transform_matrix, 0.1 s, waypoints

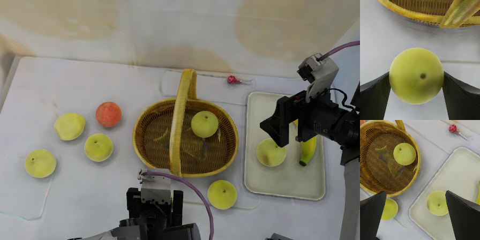R 282 -218 247, 64 51 -58, 50 -84 -19, 84. L 131 40 74, 75 -8 -65, -8 -100 4, 67. Camera 3 4 864, 40 -2 -92, -1 -100 2
right matrix: 0.583 0.504 0.637 0.282 0.170 -0.843 0.511 -0.218 0.794 -0.189 -0.577 0.247; gripper: 0.084
left matrix: 0.655 -0.075 0.752 0.131 -0.018 -0.996 -0.084 0.040 0.756 0.041 -0.654 0.074; gripper: 0.067

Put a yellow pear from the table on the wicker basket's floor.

right matrix: 0.586 0.506 0.632 0.282 0.175 -0.841 0.511 -0.219 0.791 -0.189 -0.582 0.248; gripper: 0.085
left matrix: 0.736 -0.115 0.667 0.148 -0.060 -0.993 -0.106 0.058 0.674 0.038 -0.738 0.134; gripper: 0.055
